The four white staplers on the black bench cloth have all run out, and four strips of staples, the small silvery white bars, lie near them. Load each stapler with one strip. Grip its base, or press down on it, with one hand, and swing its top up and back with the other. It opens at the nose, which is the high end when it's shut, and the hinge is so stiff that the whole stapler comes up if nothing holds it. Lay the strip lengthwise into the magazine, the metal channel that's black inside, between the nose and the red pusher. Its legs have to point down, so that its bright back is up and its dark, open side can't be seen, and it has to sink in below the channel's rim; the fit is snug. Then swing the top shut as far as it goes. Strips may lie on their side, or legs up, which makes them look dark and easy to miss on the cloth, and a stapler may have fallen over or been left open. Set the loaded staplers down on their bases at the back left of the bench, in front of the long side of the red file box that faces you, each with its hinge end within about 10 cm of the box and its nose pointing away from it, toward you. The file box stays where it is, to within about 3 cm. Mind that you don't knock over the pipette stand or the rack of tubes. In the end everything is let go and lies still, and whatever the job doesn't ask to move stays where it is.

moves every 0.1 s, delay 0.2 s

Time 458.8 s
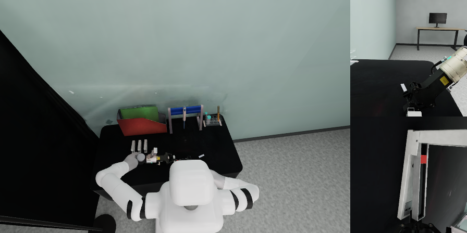C552 R524810377477568570480426565000e611755300 L497791370598518513513501401020e404725313

R502502500 L502500502
R502502499 L502500502
R502502499 L501500502
R502502499 L501500502
R502502499 L501500502
R505494496499500499522 L501500502499499499514
R509485493498499498522 L501500502499499499513
R517484498492498496519 L501500503499498499511
R523488503486498494506 L501497505
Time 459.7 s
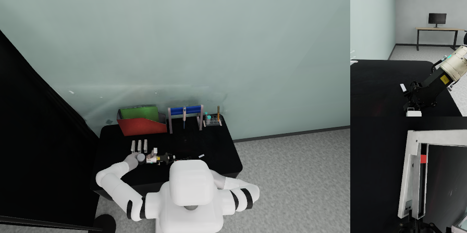C552 R525808375477570568479428567017e613754302 L497792369598518512512500401029e404725313

R526488512485498493500 L501497503
R525486516487497494500 L501498502
R526489517487498493500
R527491517486498493500
